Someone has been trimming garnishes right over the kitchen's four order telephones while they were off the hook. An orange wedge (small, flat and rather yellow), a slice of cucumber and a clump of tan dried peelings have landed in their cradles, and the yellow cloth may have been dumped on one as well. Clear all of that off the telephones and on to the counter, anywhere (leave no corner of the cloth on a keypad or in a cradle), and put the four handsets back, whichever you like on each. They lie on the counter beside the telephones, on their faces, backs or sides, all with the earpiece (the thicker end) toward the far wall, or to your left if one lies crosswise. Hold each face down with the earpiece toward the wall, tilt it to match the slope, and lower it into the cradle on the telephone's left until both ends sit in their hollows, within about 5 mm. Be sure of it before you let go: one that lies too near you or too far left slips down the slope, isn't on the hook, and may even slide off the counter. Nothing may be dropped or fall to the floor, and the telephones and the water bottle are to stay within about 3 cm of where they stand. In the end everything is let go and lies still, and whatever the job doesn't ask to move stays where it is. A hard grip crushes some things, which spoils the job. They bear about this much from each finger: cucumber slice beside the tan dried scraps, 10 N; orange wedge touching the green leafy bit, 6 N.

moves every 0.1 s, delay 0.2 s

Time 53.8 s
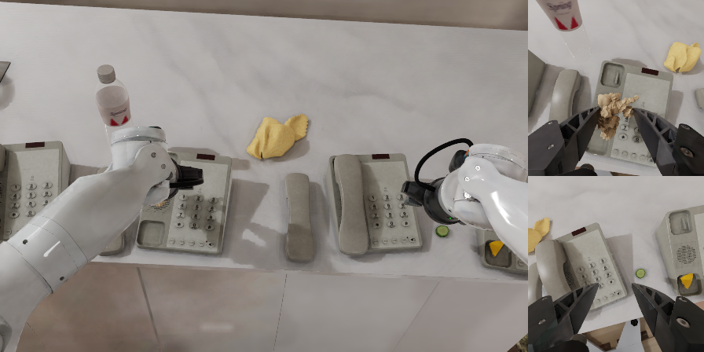C551 R586691388504588548595512471050e612619284 L463694398499584554599495510046e423637296

R539509487495510503500e504505491
R525508491497507503500
R526508490496507502495
R530509489495508503495
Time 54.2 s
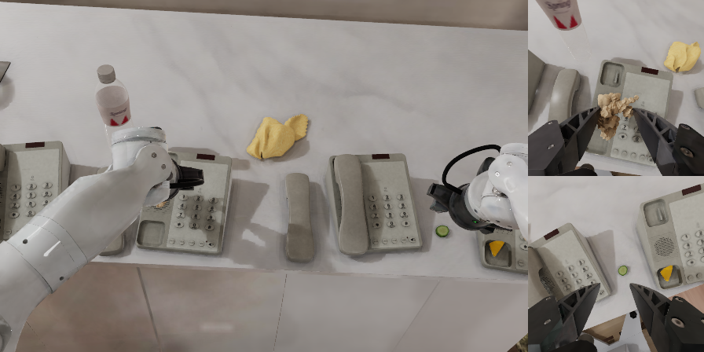C551 R597693384505591542591514461044e613620282 L463694398499584554599495509046e423637296

R536509488495509503500
R526506491496507502500
R521505493497506502494 Le498495502
R519505493497505502494 Le497494502
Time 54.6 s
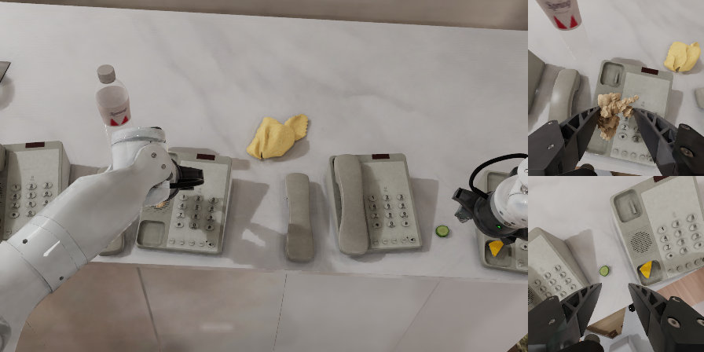C551 R608696381505593536586514450040e614619281 L463694398499584554599495509046e422637296

R518505494497505502500
R515504495498504501500
R511502496499503501500
R509502497
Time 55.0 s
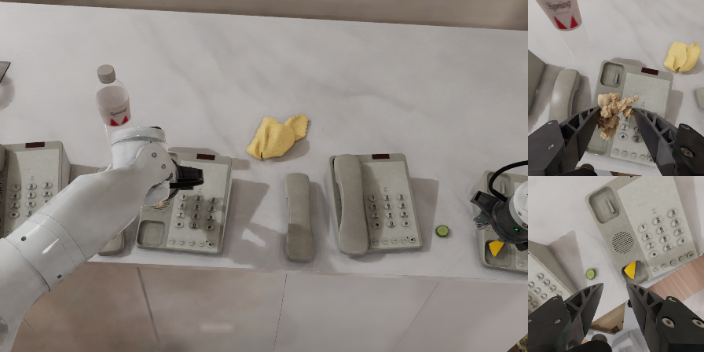C551 R615698379505595532582514444034e614619281 L463694398499584554599495510046e422635296

R510502497499502501500
R510503496498503500500
R508503496498502500500
R506502498499502501500
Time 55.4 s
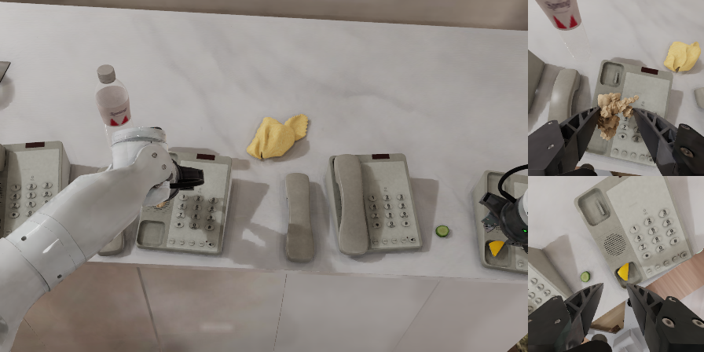C551 R619699378505595530580515441034e614619281 L463694398499584554599495509046e422635297

R505501499
R502500499
hold
hold
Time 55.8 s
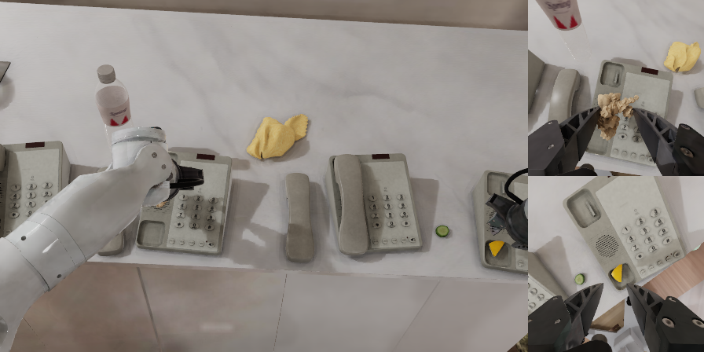C551 R621699377505596529578514439034e613620281 L463694398499584554599495509046e422635297

hold
hold
R503511503500501501500 L514501495498500501490
R505523506500502501500 L528503491497500501490
R504527505499503501500 L534503491497501500490
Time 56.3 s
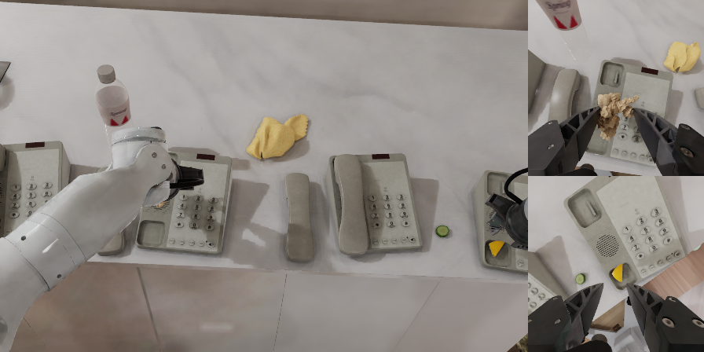C551 R621700377505596529578515439034e613620282 L464694398499584554599495510046e423635297

R501522503 L531504490497500501490
R501517502 L532504490496500502490
R500514501 L533504490496501501490
R500509499499500500490 L530503491497500501490
